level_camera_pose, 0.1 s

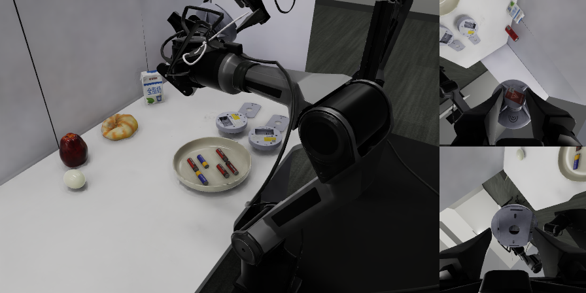R 6 243 769, -65 42 -64, 65 74 -17, 77. L -31 274 725, 6 20 98, -75 -64 18, 41. Camera 651, 0 60 80, 100 1 0
R501561442435542436565574483077 L492568431506520598425436518041

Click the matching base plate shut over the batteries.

R501562441436541435566572480078 L492568431506520598425436518020
